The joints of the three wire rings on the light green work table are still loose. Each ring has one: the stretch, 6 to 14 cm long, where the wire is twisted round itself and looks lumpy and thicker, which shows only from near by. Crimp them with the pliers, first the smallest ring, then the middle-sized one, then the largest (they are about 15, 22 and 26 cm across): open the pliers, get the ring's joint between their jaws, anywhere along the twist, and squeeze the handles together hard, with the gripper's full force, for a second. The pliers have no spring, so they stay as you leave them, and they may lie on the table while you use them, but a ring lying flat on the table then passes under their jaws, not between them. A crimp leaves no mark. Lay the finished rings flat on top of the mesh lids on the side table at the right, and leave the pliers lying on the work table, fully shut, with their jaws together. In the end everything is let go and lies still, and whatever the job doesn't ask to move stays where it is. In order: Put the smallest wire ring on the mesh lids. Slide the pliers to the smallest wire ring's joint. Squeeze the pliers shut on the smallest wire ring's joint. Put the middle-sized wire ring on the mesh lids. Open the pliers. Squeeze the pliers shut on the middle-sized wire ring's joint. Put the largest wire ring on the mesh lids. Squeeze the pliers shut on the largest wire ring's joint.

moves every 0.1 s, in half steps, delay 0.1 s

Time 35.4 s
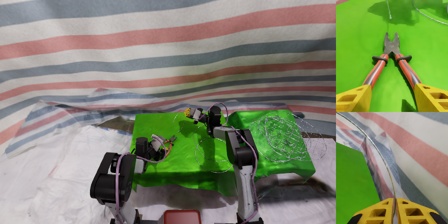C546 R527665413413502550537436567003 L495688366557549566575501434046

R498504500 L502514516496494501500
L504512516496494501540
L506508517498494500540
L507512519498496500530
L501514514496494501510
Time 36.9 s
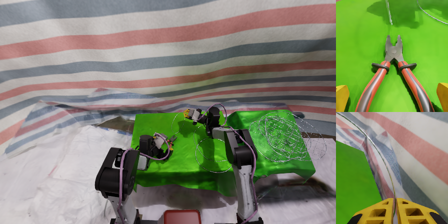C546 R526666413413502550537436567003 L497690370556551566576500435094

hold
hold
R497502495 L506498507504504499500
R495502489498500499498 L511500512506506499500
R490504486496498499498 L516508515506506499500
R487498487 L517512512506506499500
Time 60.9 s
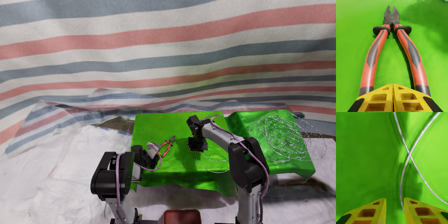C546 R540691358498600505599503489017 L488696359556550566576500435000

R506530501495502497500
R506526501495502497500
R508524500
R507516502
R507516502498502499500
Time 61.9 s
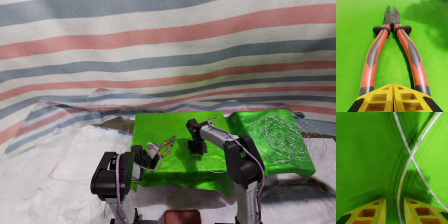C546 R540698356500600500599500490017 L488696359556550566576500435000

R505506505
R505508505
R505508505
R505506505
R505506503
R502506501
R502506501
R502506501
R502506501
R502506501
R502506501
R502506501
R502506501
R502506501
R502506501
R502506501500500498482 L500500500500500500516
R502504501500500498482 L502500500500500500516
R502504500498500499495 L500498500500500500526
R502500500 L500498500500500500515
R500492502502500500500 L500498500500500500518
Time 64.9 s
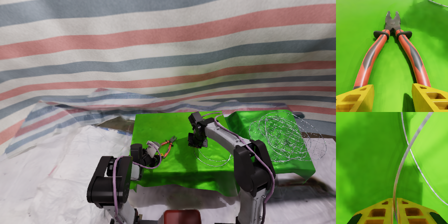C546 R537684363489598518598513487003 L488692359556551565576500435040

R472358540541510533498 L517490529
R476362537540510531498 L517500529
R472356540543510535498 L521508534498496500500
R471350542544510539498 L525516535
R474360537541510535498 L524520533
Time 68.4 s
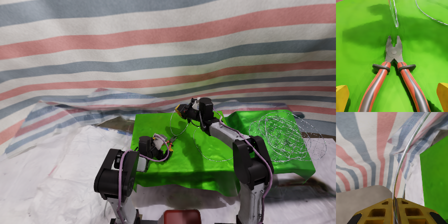C546 R512646400422522558526596499003 L497690368556550566576500435094

R484460483512496505498
R484460483510496506498
R486460485509496504498
R486460485509496504498
R487462487509496504498
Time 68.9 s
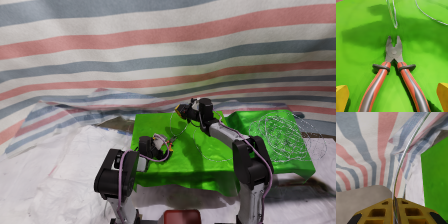C546 R511646400421521558526597500003 L497690368556550566576500435094

R491462488507496504498
R496462491507498504498
R501464494509500502498
R503468497509500502498
R502476500506500501498
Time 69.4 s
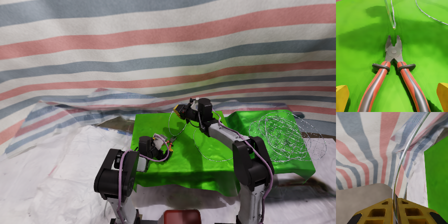C546 R509643398420519557525597502003 L497690368556550566576500435094

R500490502
hold
hold
hold
hold
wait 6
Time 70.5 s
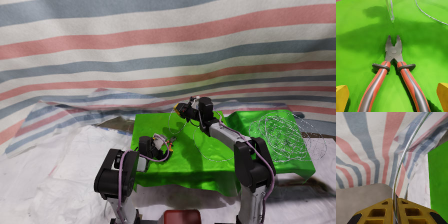C546 R509641398420518557524597504003 L497690368556550566576500435094

R500504502
R500506502
R500506502
R497510497 L503502503502502500500
R492516492496498499498 L503506505504504501500
R485520487496496499498 L505514505504506501500
R479526482494494499498 L503522505504506501500
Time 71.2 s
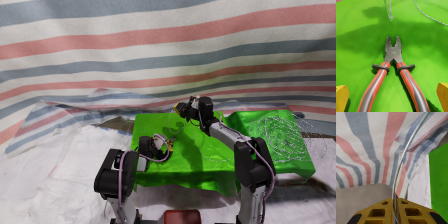C546 R509640398420517557524597505003 L497690368557549566576500435094

R476528479493494498498 L503530503
R478532478491494498498 L502528501
R486532483491496498498 L502518501
R488534484491496498498 L500516500502502500500
R488536484491496498498 L500522498498502500500
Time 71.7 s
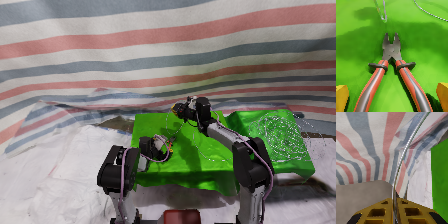C546 R506640396418517555524597505003 L498692369558549565574501433094

R485538481491496498498 L499528496
R483540479491496498498 L499532494
R488536482491496498498 L497526497
R493528487493498498498 L498520499
R498524492494500499498 L497516497
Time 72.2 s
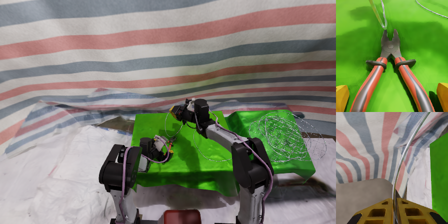C546 R504642394417519553525597504003 L498694369559549564574500433094

R498524492494500499498 L497514497
R498524492494500499498 L497516497
R498524492494500499498 L497516497
R499520494 L497516497
R499510496 L497510497
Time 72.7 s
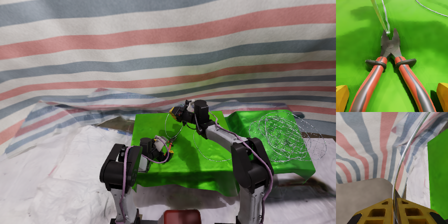C546 R504645394417520553525597502003 L498695369559549564574500432094

L497506497
L497504497
L497504497
L499504496
L499504496
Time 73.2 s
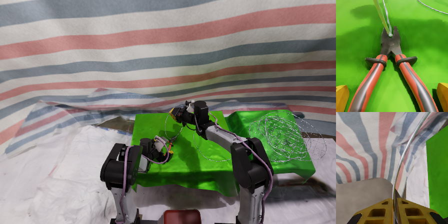C546 R503645393417521552525597502003 L498696369559549564574501432094

hold
hold
hold
hold
L500500500498500500460
L500500500498500500460
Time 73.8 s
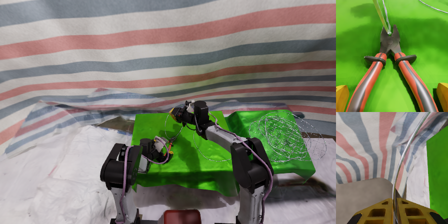C546 R503645393417520552525597502003 L498696368559550564574500432085

L500500500498500500460
L500500500498500500460
L500500500498500500460
R497500497 L500500500498500500460
R497500495 L500500500498500500460
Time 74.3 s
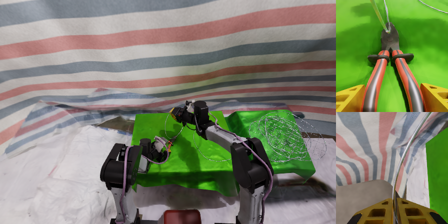C546 R504645394418520554525597501003 L498696368559550564573500432057

R497500495 L500500500498500500460
R497500495 L500500500498500500460
R497500495 L500500500498500500460
R497500495
R497500495
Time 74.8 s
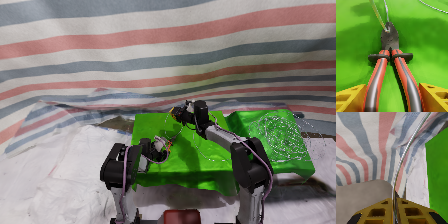C546 R504645394419520554525597501003 L498696368559550564573500432054

R497500495
R497500497
R497500497
R497500497
R497500497
R497500497
R497500497
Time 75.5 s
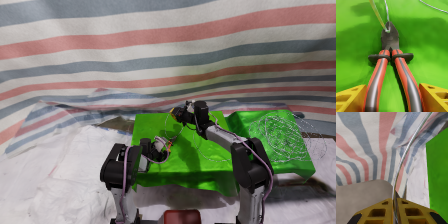C546 R504645394418520554525597501003 L498696368559550563573500432054

R497500497
R497500497
hold
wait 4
L500500502500500500514
hold
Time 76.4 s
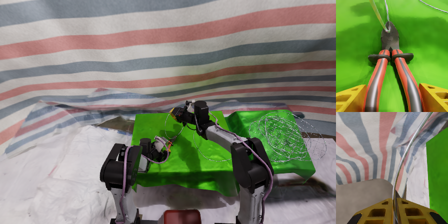C546 R504645394418520553525597502003 L498696368559550563573500432055

hold
R507500511500508498498 L500500500502500500492
R510500516500510498498
R510500514500510498498 L498498500
R507500513500510498498 L500500500502500500506
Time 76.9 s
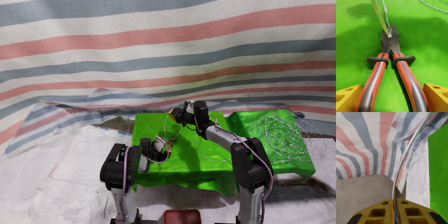C546 R502645392415520549525597503003 L498696368559551563573500432064

R507500513500508500498 L500500500502500501507
R507500511500508500498 L500500500502500501516
R507500511 L500500500502500501511
R506500509 L500500500502500500520
R506498507 L500500500502500500515
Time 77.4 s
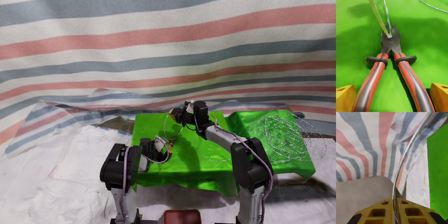C546 R503646392417521551525597501003 L498696368559550563573500432083

R503498505 L500500500502500500508
R503498503
hold
hold
hold
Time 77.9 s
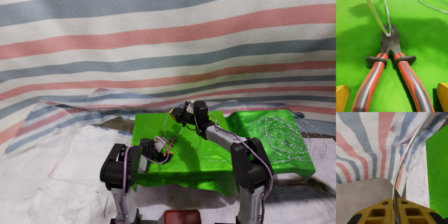C546 R503646393417521552525597501003 L498696368559550563573500432094

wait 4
R502492501
R504488501
R513472501507502502498
R519454502509502502498
R534430504516506500498
R549406507522510499498
R540408503522508499498
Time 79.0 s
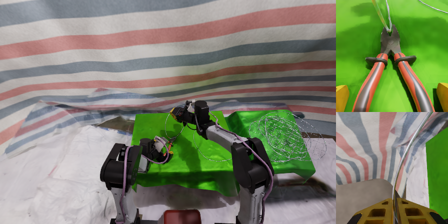C546 R505644394418520554525597502003 L498696368559550564573500432094

R553412506526512490498
R564428511528514481498
R554452510520514481498
R569462512521518474498
R576468509521520466498
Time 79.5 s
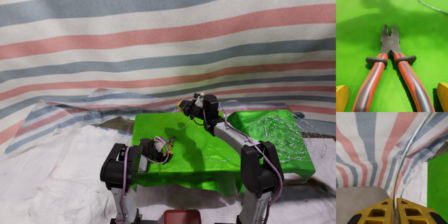C546 R515634397423517562532594514003 L498696368559550564573500432094

R562472502516516472498
R571472497517518467498 L499498494496500501500
R576478492517520461498 L497494488492500502500
R586490481516522453498 L492474483494502501500
R594500473515524449498 L487454479
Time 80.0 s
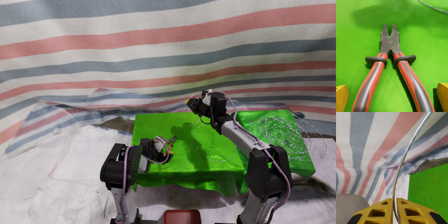C546 R527631399434523572550584519003 L498696368559551563573500432094

R594522465507522445498 L476444469500504500500
R592540462503520442498 L468446460504506501500
R589554460496518441498 L463470449504506501500
R589560458492516440498 L464490443
R566546466491512455498 L480496458500506500500
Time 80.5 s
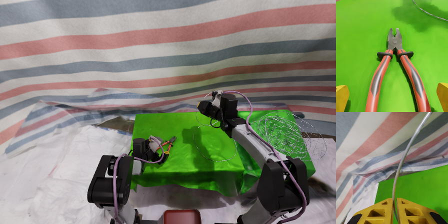C546 R544634394453536581576563516003 L491689362557550565575500434094

R565546464489508455498 L486494468502506500500
R568550459487506456498 L491490478506506499500
R561544463487504462498 L491490481506506499500
R567546461484504461498 L494490485506506499500
R571548460482502459498 L498486490508506500500
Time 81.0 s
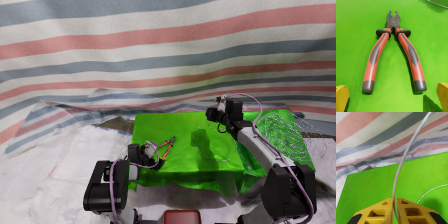C546 R556642390468549581590543510003 L486692356557552564575498434094

R562542460483500463498 L500484492508506500500
R570546459479500462498 L501484494508506500460
R574548456477498462498 L501480498508506500460
R570544459477496464498 L502480500508506500460
R575542460477494464498 L502480500508506500460
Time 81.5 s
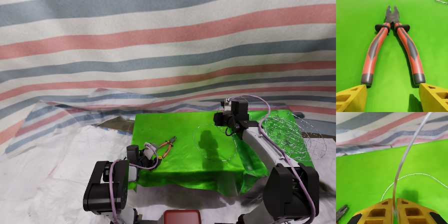C546 R568649387480562576597523506003 L485693355557553563575498434051

R577542461475492465498 L504480499508506498460
R574540464474492467498 L504480499508506498474
R578540467472490468498 L504480499508504498491
R579546469470488470498 L504484499506504499500
R582552464466488471498 L502490500
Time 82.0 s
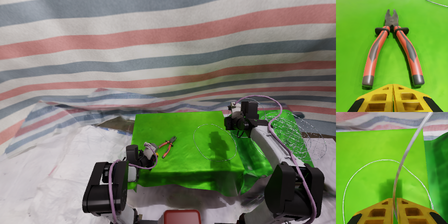C546 R584655382492572568600504508003 L485691355558551564574499433000

R583554462465486473498 L500496500
R583548460463484474498
R583544460463484476498
R557536462469486483498
R554536458470486487498
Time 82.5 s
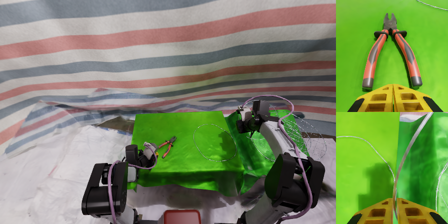C546 R602661379501583556598489513003 L486690355559550564574500432000

R557536455466484488498
R572538456464482486498
R558534459469486489498
R556536452465484492498
R555534448464482494498
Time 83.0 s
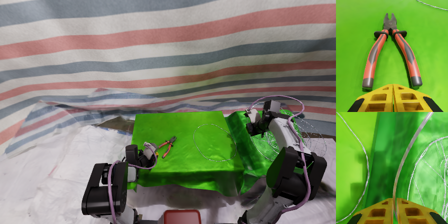C546 R616665375507589546596482522003 L486690355559550564574500432000

R566532447461480493498
R550530449466484496498
R549532439463484499498
R548532435461480499498
R558532433459478500498
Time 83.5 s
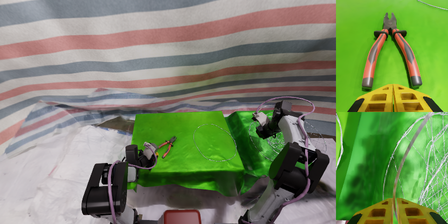C546 R630668371510594534592479533003 L486690355559550563574499432000

R539530439464482503498
R537528430462482505498
R537526423459478508498
R543524422459476508498
R547528415457476508498
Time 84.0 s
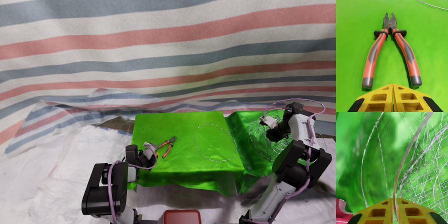C546 R643670365511597521587481545003 L486690355559550563574499432000

R543532405457476510498
R529528415460478512498
R518534436466482514498
R508538455472486513498
R502542465477490514498
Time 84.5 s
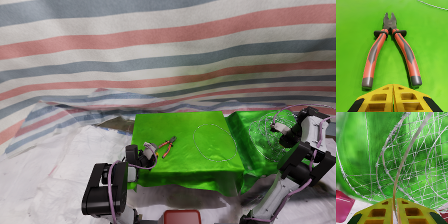C546 R656673356511599509582486556003 L486690355559550563574499432000

R496540466479494513498
R493530469483496514498
R491526471484498512498
R490524474484500512498
R486526477485500514498
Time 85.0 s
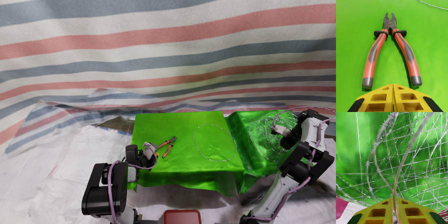C546 R659678356510599505580488559003 L486690355559550563574499432000

R487530479485500514498
R484532475485500514498
R481526474485500514498
R481520472487500513498
R481518472487500513498
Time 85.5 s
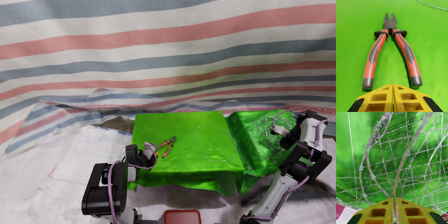C546 R660680357510599505580489560003 L486690355559550563574499432000

R481516472487502513498
R481516472487502513498
R481516474487502513498
R482514476488502511498
R483510479490500511498
R486504485493500506498
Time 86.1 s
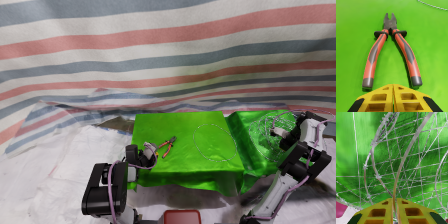C546 R659682355507600501580494560003 L486690355559550563574499432000

R489502490495500505498
R495502495
R498500499
hold
R501498504
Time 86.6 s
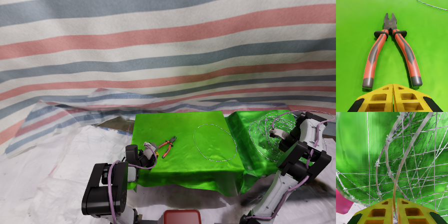C546 R657683353504600498580498560003 L486690355559550563574499432000

R501498504
R501498504
R501498504
R501498504
hold
hold
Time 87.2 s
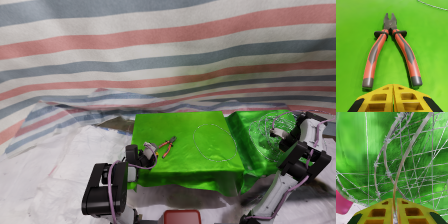C546 R658682353504600498580498560003 L486690355559550563574499432000

hold
R500502500500500500516
R500500500500500500516
R502498501501500498512
R503496503
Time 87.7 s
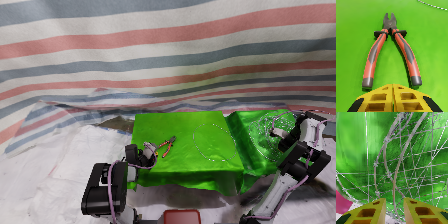C546 R658682353504600499580498560018 L486690355559550563574499432000

R503484505507500494500
R504470507512498489500
R481460515515492486500
R458440520519484483500
R435436522519476485500
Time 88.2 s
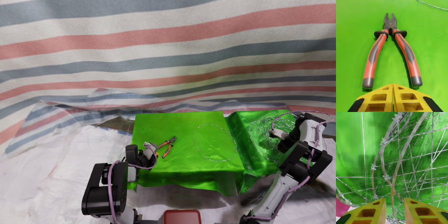C546 R657683353506600501580495560018 L486690355559550563574499432000

R417444532517468486500
R409456534516464488500
R438470525512472491500
R441474512513474493500
R435474503513474493500
